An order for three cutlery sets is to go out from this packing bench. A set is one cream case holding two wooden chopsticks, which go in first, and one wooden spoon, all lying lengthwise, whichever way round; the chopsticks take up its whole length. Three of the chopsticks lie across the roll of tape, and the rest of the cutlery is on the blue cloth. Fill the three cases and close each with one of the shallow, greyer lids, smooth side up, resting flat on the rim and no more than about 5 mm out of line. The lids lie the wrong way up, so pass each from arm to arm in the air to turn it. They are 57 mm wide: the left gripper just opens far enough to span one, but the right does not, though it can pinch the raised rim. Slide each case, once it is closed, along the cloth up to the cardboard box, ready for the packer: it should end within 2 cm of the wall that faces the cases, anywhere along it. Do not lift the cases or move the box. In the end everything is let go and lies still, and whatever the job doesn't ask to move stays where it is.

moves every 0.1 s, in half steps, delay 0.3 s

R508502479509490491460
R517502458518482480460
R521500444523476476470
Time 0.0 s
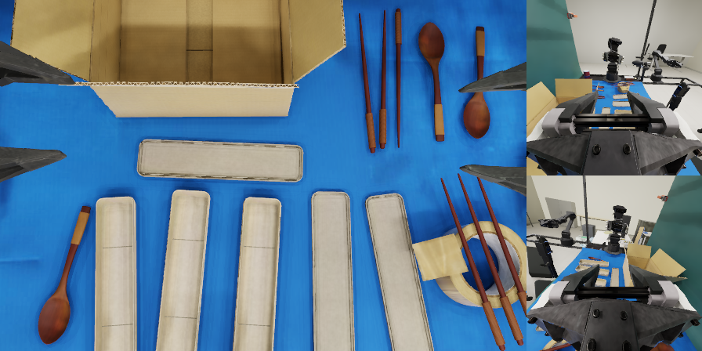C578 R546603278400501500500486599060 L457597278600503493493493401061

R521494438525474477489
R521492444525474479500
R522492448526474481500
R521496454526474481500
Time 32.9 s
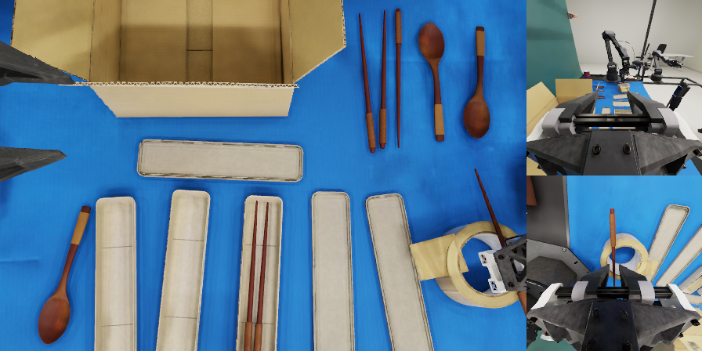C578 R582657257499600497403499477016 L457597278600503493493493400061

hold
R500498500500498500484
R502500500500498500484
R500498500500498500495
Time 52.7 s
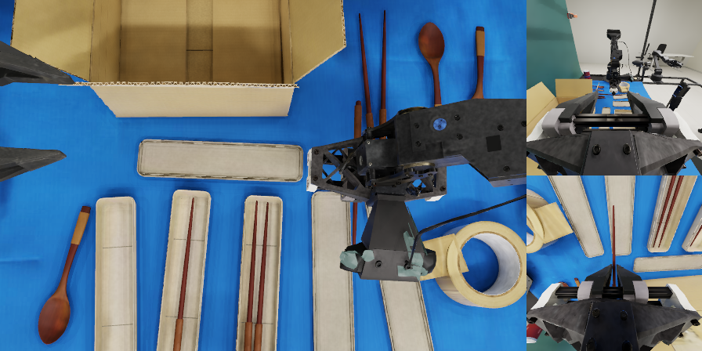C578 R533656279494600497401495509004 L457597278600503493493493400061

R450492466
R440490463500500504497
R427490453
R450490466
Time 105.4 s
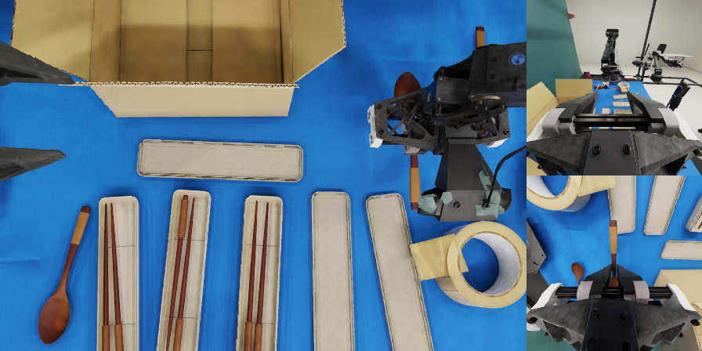C578 R552655293498600497400498503006 L457597278600503493493493400061

R455496457
R441494457
R432496446500502502495
R452496458
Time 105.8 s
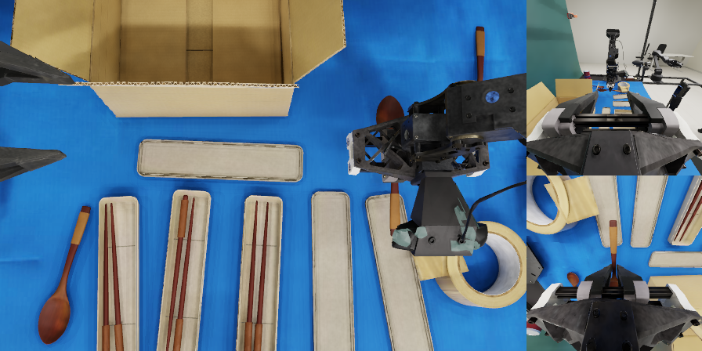C578 R545655285497600497400497504006 L457597278600503493493493400061

R448496464
R435494466500500504495
R424494459
R445494468
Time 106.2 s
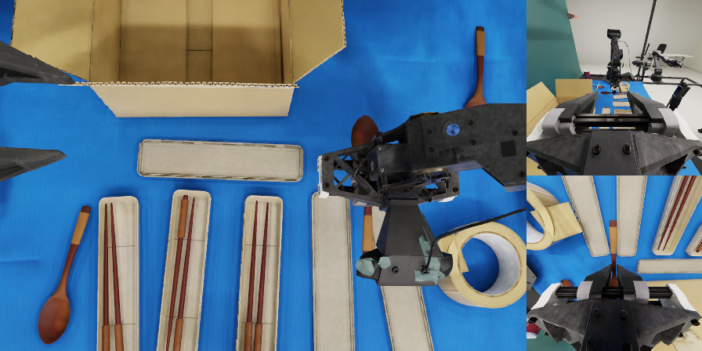C578 R536655278497600497400497505006 L457597278600503493493493400061

R445492468498502504495
R433492466
R422492459
R445492468
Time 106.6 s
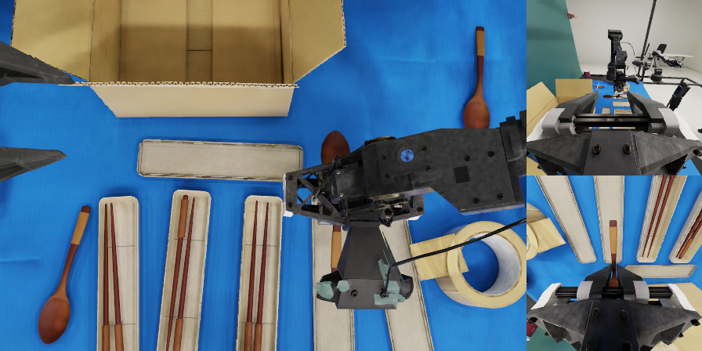C578 R526655272496600497400496505006 L457597278600503493493493400061

R445490468
R434488464500502504495
R422490457500502504495
R446488466
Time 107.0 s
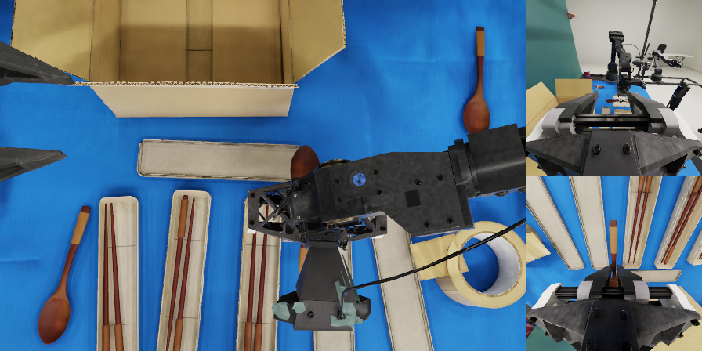C578 R516656267496600497400496506006 L457597278600503493493493400061

R445486468497502506495
R434486464497502506495
R422486459
R446484466
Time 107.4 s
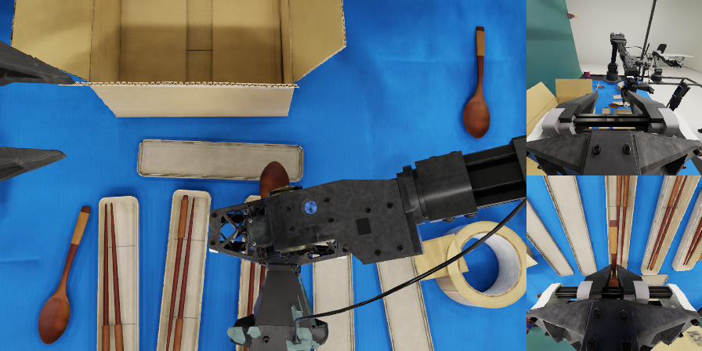C578 R506656262495600498400495507006 L457597278600503493493493400061

R446484466
R436482462497502506495
R430482462499502506495
R444478465497500506495
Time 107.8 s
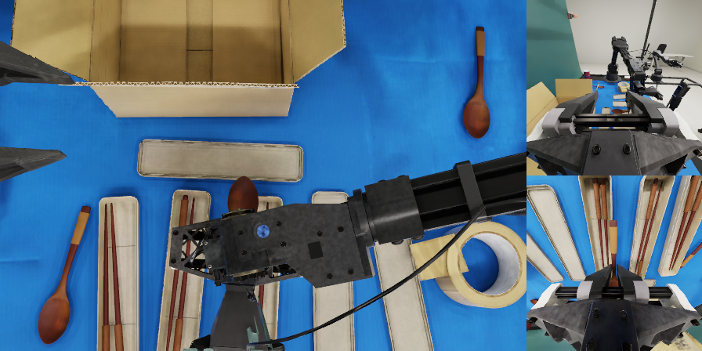C578 R495657257494600498400495508006 L457597278600503493493493400061

R457488471
R465494476497500506495
R468496478497502506495
R472492479497502506495
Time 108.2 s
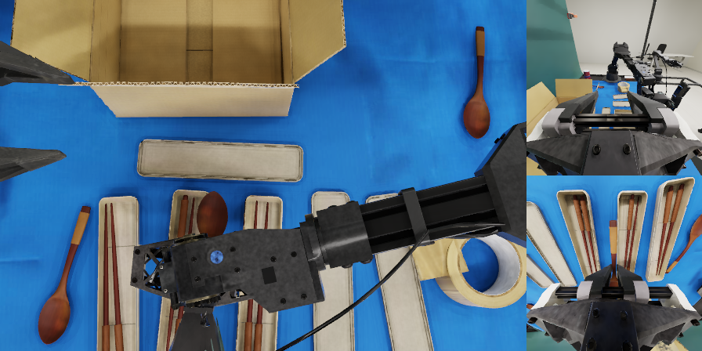C578 R486658252494600498401494508006 L457597278600503493493493400061

R476486481497500506495
R478484483497500506495
R482484486
R482482486
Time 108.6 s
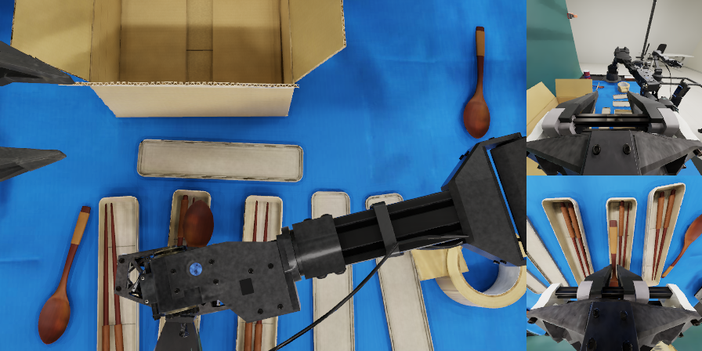C578 R482661250494600498401494510006 L457597278600503493493493400061

R482482484497498506495
R484482484497498506495
R487476486497500506495
R491472491497500506495
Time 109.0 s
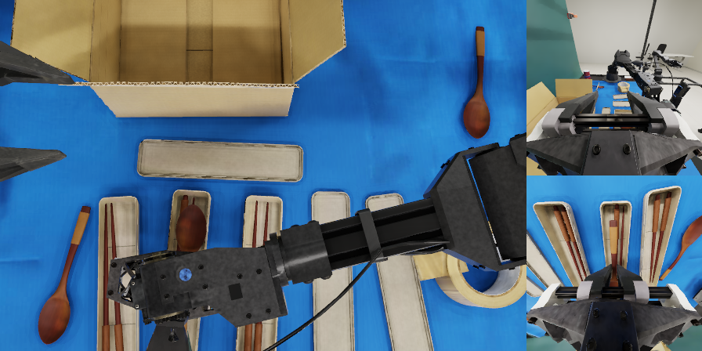C578 R479663249493600498401494510006 L457597278600503493493493400061

R493474493497500506495
R493472491497498506495
R493472491497500506495
R493474491
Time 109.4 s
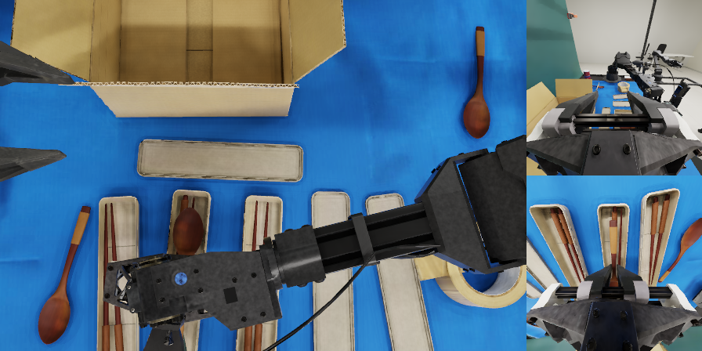C578 R479664249494600498401494510006 L457597278600503493493493400061

R497480494
R496482498
R498482498
R498486500
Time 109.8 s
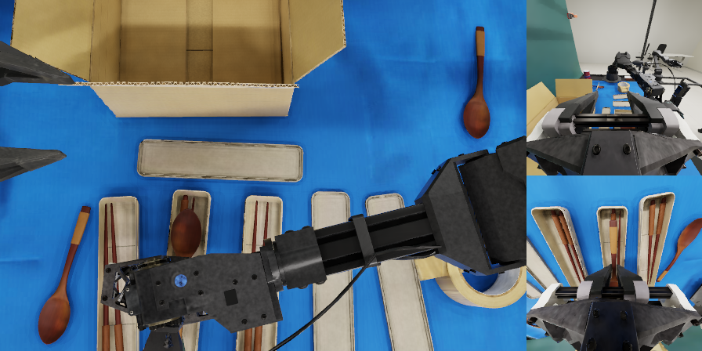C578 R478663248493600498401493510006 L457597278600503493493493400061

R498490500
hold
hold
hold
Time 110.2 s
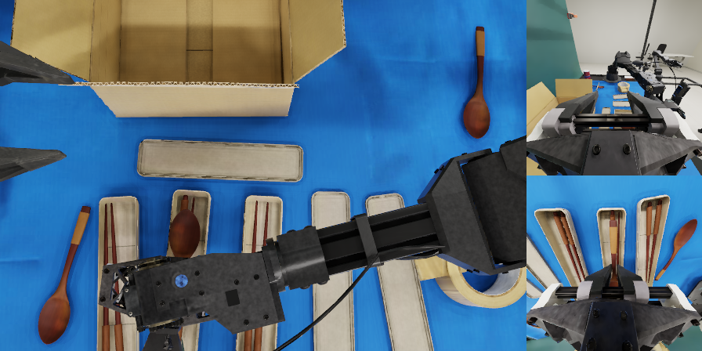C578 R478661248491600497401492510006 L457597278600503493493493400061

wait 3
R500514500
R500528500500500496495
R502536498
R504544500501498494495
R506554501501498492495
R506558503501498492495
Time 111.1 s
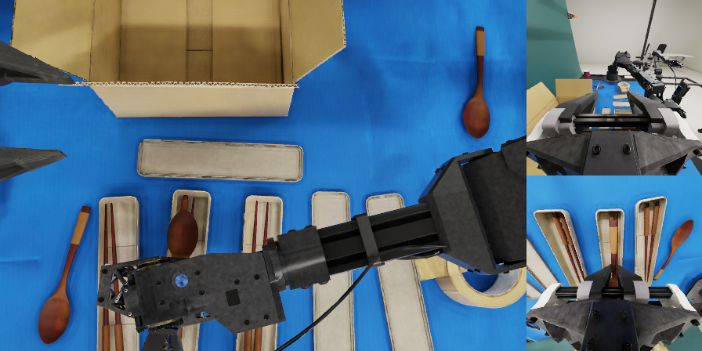C578 R477661248490599497401491510006 L457597278600503493493493400061

R508552503501500492495
R508540503501500494495
R507538505503500492495 L492502481509508509461
R509536505503498492495 L484504460520516518461
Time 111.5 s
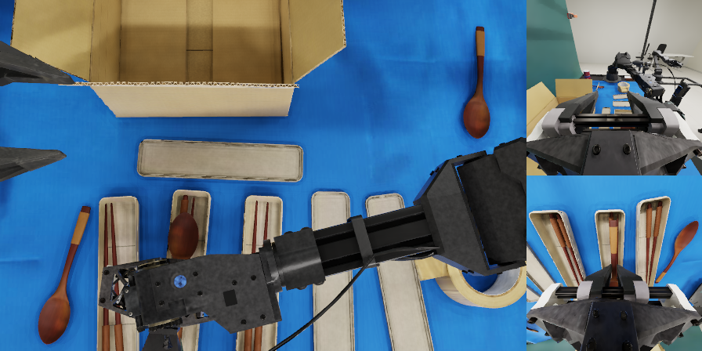C578 R477664247491600496401491510006 L457597278600503493493493400061

R507534505503498494514 L478500447526524523474
R506532505503498494512 L476502443528526523493
R507528505503500494509 L476504449528526521500
R506518505 L475506453530526522500
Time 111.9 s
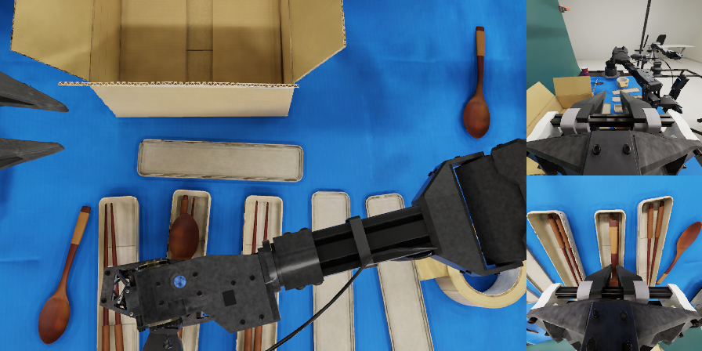C578 R477665247491600496401492510008 L455599274598514487486501401023

R500480502500500502500 L475510457530526522500
R498448500497500506500 L475512457528526519500
R515426512497500506500 L478514461526524519500
R531410524499500506500 L480514465526524517500
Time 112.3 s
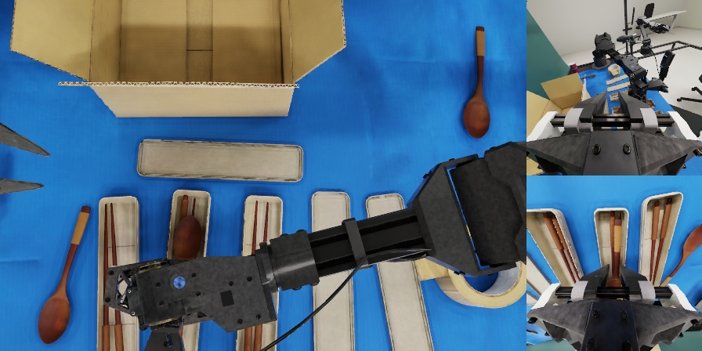C578 R478668247493600497401494510017 L450602266592532476470516406022

R530420524499500506500 L485510476521518512500
R541444533499502506500 L488512481517516510500
R553466544 L488510479517518510500
R563472551 L486514478517518512500
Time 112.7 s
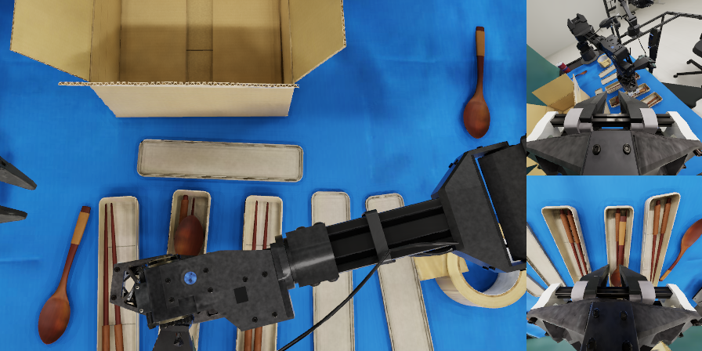C578 R482659249493600497401493509017 L446606261584546471456526414022

R546476539 L490508481511514509500
R548480538502502502500 L490508483511514507500
R558482541 L490512483513516510500
R567480546502502504500 L488518481517516512500
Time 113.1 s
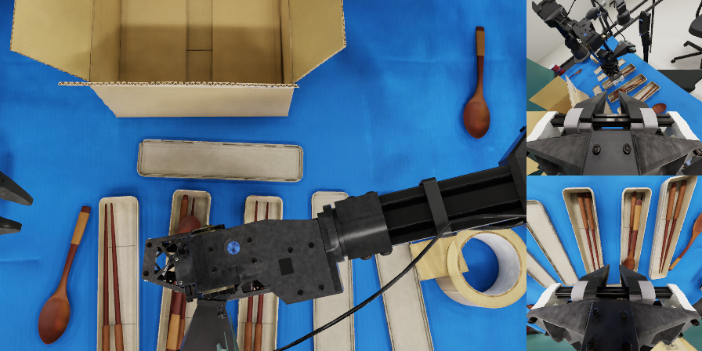C578 R492656256492600497401492510017 L444609259578554469447532421022

R546482537 L490508483511512507500
R548484540 L490510483513514508500
R557488545502502502500 L489514487513514510500
R567486548 L489518487517518510500
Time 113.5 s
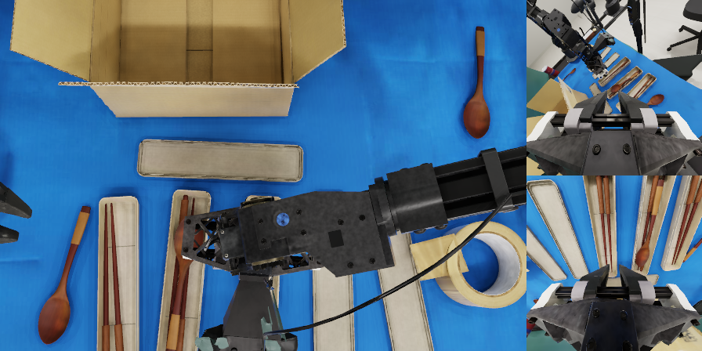C578 R502655262491600498401492511017 L442613257572562468439535429022

R548490538 L491510487511514507500
R550492538500504500500 L491512487511512507500
R558494541 L489516487513516510500
R569494550502502500500 L488520484517520510500
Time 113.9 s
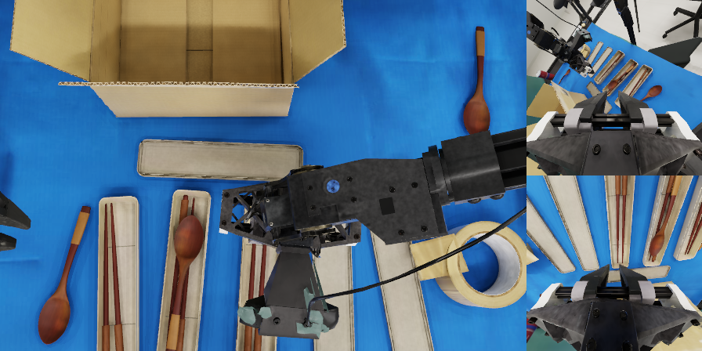C578 R512654269491600499401491511017 L440616256565569469431538438022

R550496538 L491512489511512507500
R552498538 L491514489511512507500
R559498543502502498500 L491520489513516510500
R569498548 L489524489517518512500
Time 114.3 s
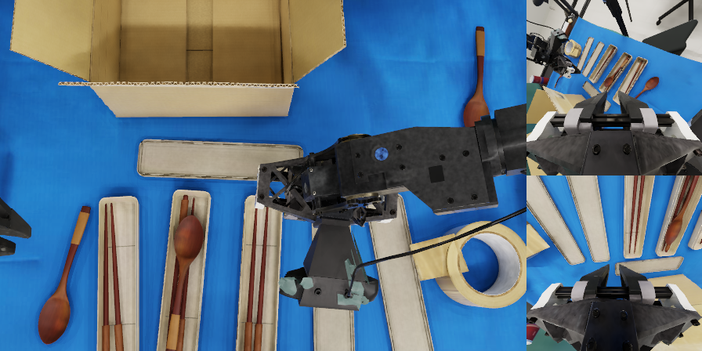C578 R521653276491600499401491513017 L438620255558575470424538447022

R552500540 L493514489511514507500
R552500540502504500500 L491514489511514507500
R559502543 L491518491513516510500
R569502550 L489524491515518512500
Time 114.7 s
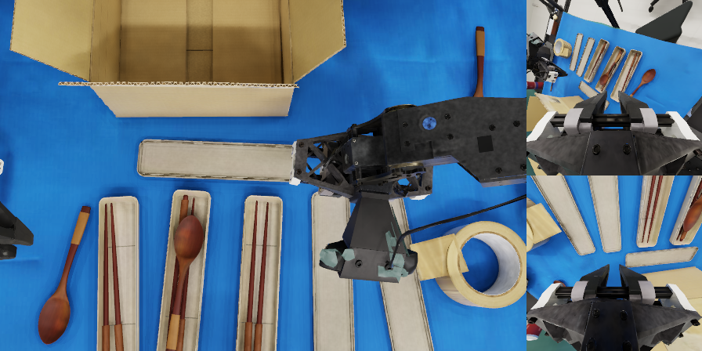C578 R531652282491600500401491513017 L437625254551581473418538458022

R552506540 L493516491509514509500
R552506540500504496500 L493516491509514509500
R559508543 L493520491513516510500
R568508552 L493524491515518512500
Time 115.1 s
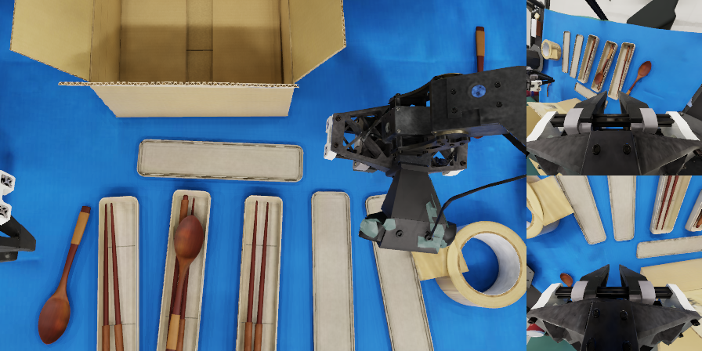C578 R540651290490599501402490514017 L435629254544587476412535469022

R552508540 L493516491509514507500
R552510536500504498500 L493516493509514507500
R560510539 L493520493511516509500
R569508550502504496500 L491528493515520514500
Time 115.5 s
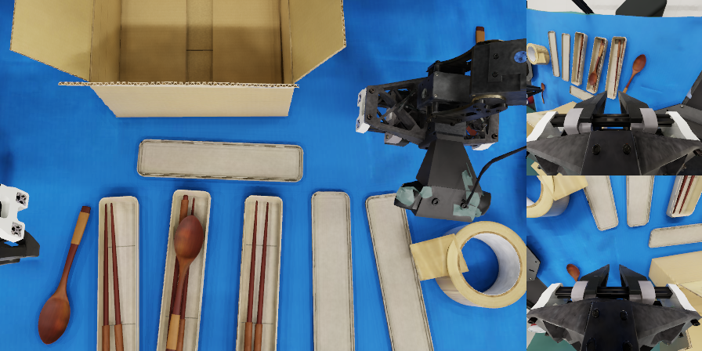C578 R550651297490600502402490515017 L434633254536591480407531479022

R552510538500504496500 L495518493509514509500
R554512536 L496518496509514509500
R562512539501502494500 L495522493511516511500
R571510550501506494500 L493528493513518514500
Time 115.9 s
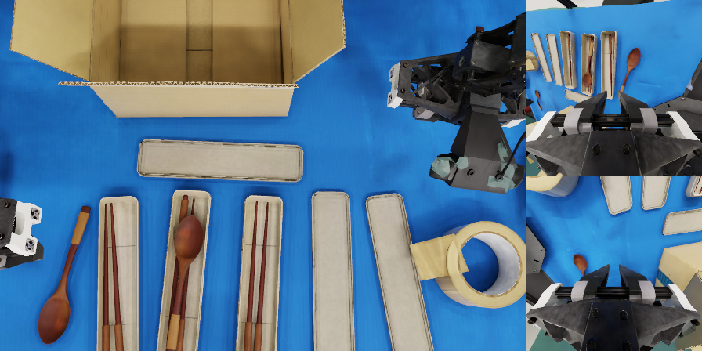C578 R559651304490599503402489516017 L433638254527595484404526490022

R552512536498504496500 L495518493509514509500
R554512536 L497518494509516509500
R560512539498502496500 L496522496511516511500
R566512542498506496500 L496524496511518513500
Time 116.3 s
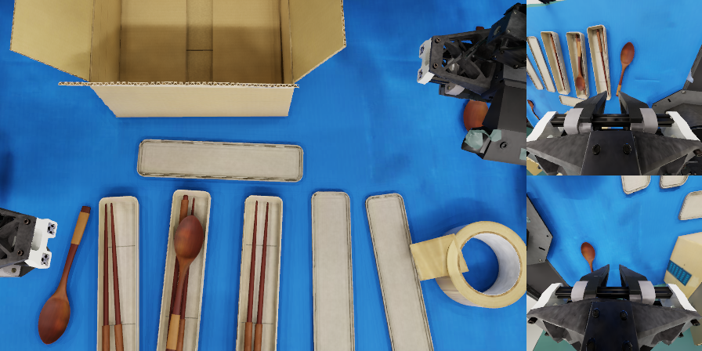C578 R568650312490599505402489517017 L432643254519598489402519500022

R555512532498506496500 L494518495507514511500
R542522523496504496500 L497520494505510507500
R534530518497502494500 L499522494504508504500
R530530516496502496500 L499522494502508504500
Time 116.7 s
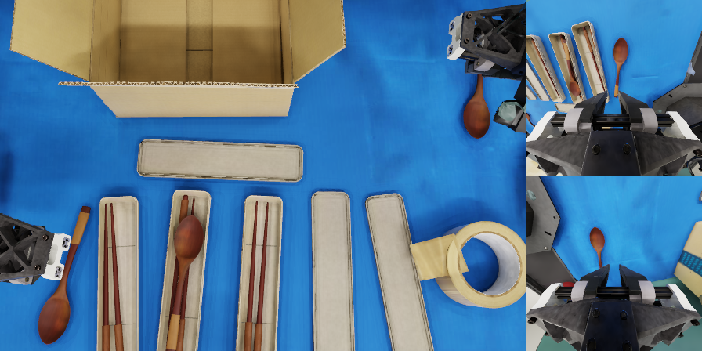C578 R577650319490599506402489517017 L432648255511599494401511511022

R529532511495502493500 L496522498502506504500
R525530507495502493500 L496518498502506502500
R522528504494502495500 L494516499
R520524504494500495500 L492516501502504504500
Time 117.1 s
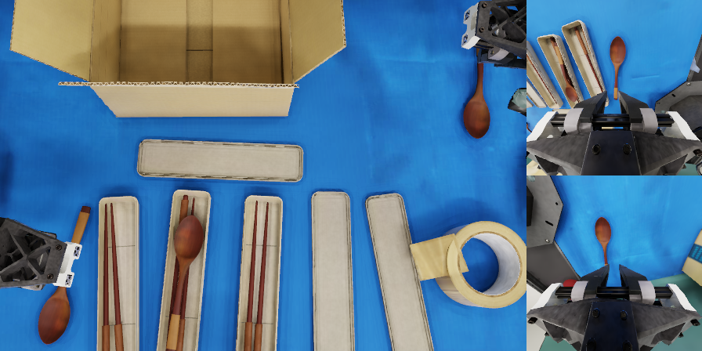C578 R582653323490599507402489517017 L433652254508600496401508515022

R520526502494502495500 L490516501504504504500
R520526502495502493500 L490516501502504504500
R518524500494500495500 L492512501
R514520498494500495500 L492508499
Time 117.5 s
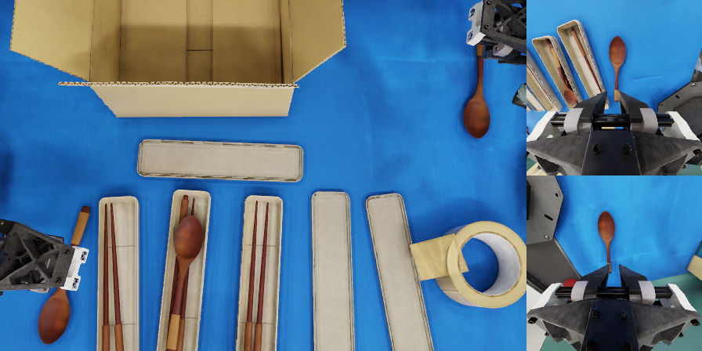C578 R584654324489599507402488518017 L433654254506600497402507517022

R511518495494502495500 L490504501
R509516493494502495500 L490502503
R509516493494502495500 L492502501
R509516493494500495500 L490502501
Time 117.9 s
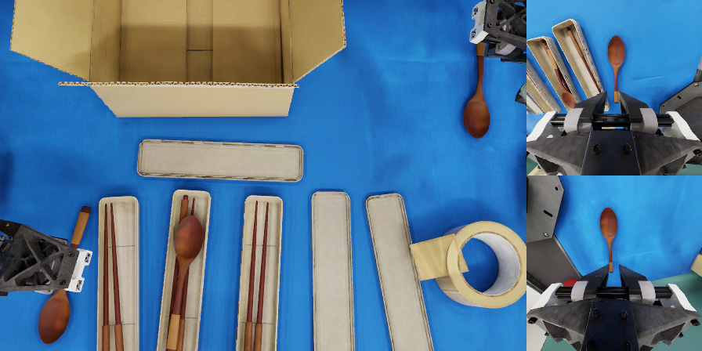C578 R585655325489599507402488518017 L433656254506600497402506518022

R507512495496500496500 L492500501
R504508496 L494498499
R502504498
hold
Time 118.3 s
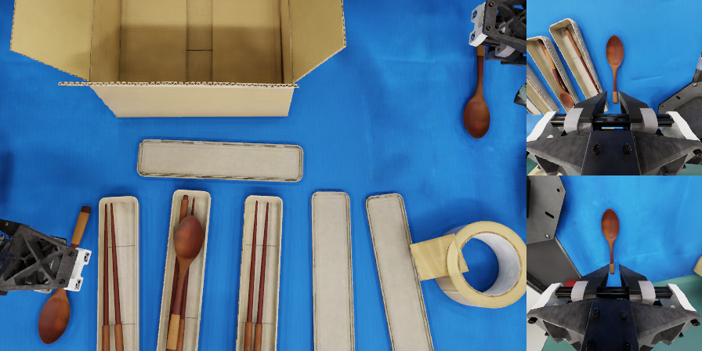C578 R586657325491599506402490518017 L432656254505600497402505518022

hold
hold
hold
R500530500493500495500 L500516496502500502500
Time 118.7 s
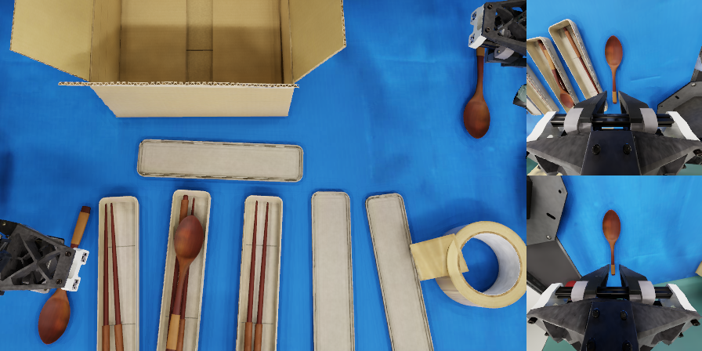C578 R586657324492600505402491518017 L432656254505600497402506518022

R502558500487498490500 L503532494503498506500
R502558500489498491500 L503542492505496507500
R500542500493498493500 L503544492505496507500
R500532500494498495500 L503540494503498506500
R500530500496498496500 L504536498504498504500
R500518502 L502532500504498504500
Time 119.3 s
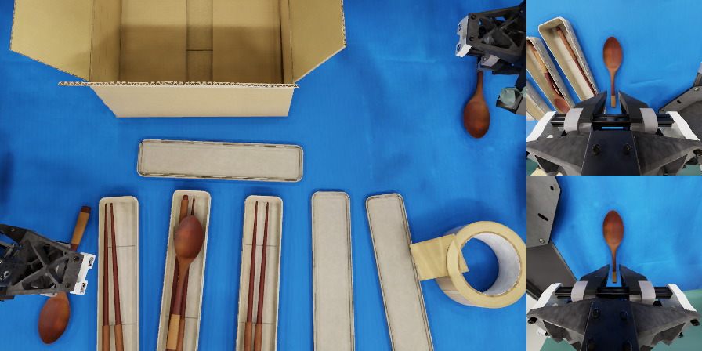C578 R586666324497600499402497518017 L432662253501600499401501517022

R498508502 L502532500504500504500
L502522500
L502510500
R498498500500500502483 L502504500
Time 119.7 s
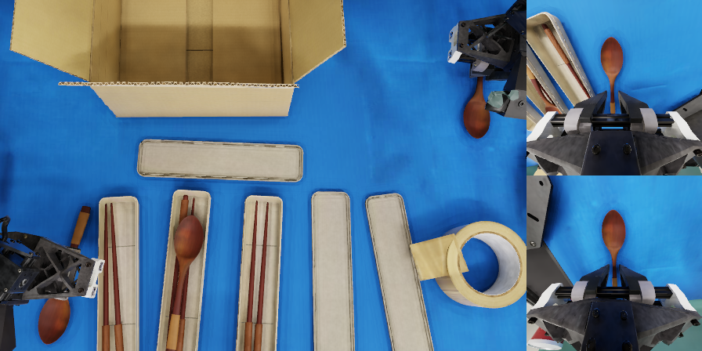C578 R586670325499600497402499518017 L432667252498600501401498517022

R500498500500500502483
R500498502500500500495
R500498500500498500495
R500498500500498500495
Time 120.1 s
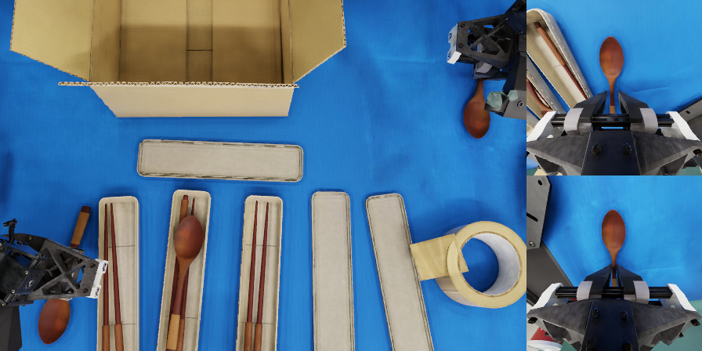C578 R586670324499600497402499518006 L432668252498600502401497517022

hold
L502500500500500500479
L500500500500500500479
L502500500500500500491
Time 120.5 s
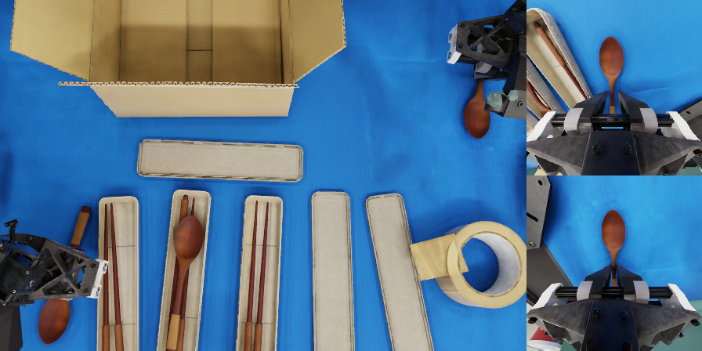C578 R586670324499600497402500518006 L432669252497600502401497517022

hold
hold
hold
R498470500
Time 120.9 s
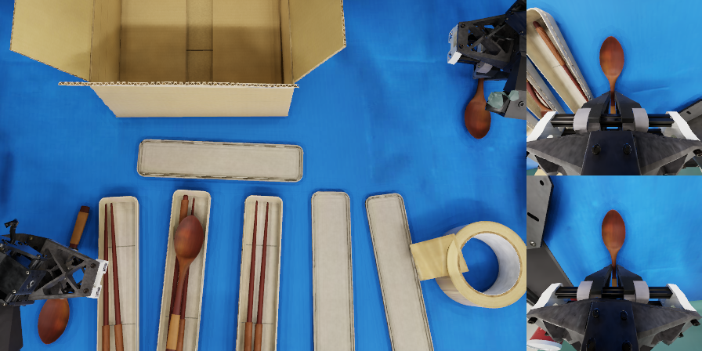C578 R586670324499600497402500517006 L432669252497600502401497517006

R498440500
R496420502
R473434489 L502470500
R455452473 L502440500
R440468459 L506416499498498498496
R455478471 L506434499
